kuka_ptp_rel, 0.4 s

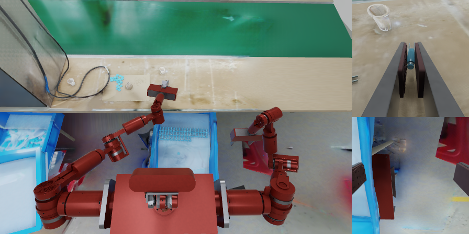R joints 140 -59 -103 -100 50 141 24, 315 -407 245, -3 -1 -100, 2 -100 1, 94. L joints -134 -113 153 -39 27 48 -72, 699 10 278, 85 -16 -50, -19 -98 0, 7. Camera -19 -23 1315, 42 -2 -91, -1 -100 2

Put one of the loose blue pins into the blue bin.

L: PTP_REL {A1 1.69, A2 0.27, A3 -1.23, A4 -6.42, A5 -0.02, A6 4.69, A7 3.51}
L: GRIP(0.0)
